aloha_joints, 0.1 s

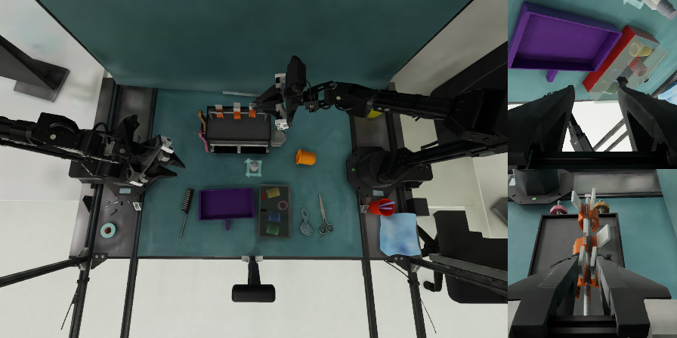R joints -29 -5 32 -80 -27 69, 151 -8 249, 1 94 -34, 100 -2 -1, 12. L joints -8 -46 49 0 51 -129, -38 222 221, -9 -58 -81, 53 -72 45, 34. Camera -154 5 783, 21 -1 -98, 1 -100 1
[-0.147, -0.807, 0.856, -0.001, 0.893, -2.255, 0.50, -0.512, -0.081, 0.553, -1.401, -0.476, 1.207, 0.18]

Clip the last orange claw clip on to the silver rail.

[-0.147, -0.807, 0.856, -0.001, 0.893, -2.255, 0.50, -0.513, -0.082, 0.567, -1.406, -0.481, 1.201, 0.00]
